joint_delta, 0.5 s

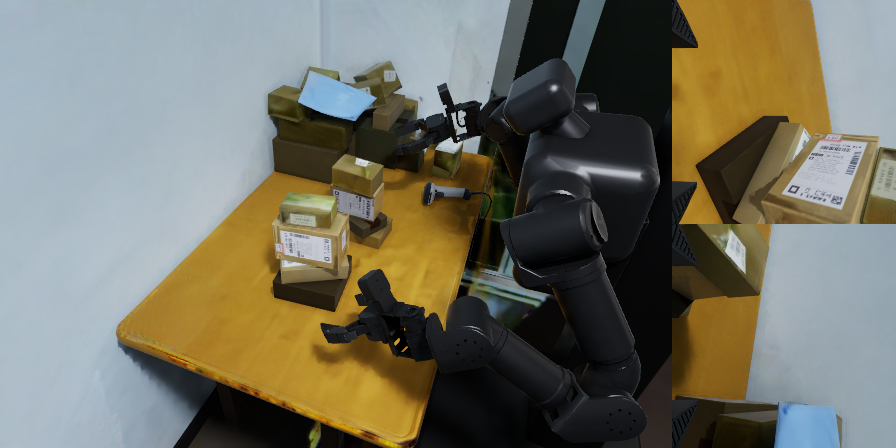R joints 9 -13 -33 -158 -13 78 39, 440 -305 245, 87 29 -40, 31 -95 -2, 108. L joints 33 14 28 -152 11 57 -32, 372 277 117, 79 -27 -55, -34 -94 -2, 108. Camera 108 913 906, 31 -73 -61, -92 -39 0

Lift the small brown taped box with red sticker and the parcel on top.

R583520738458540527292500 L513534251472468438666500
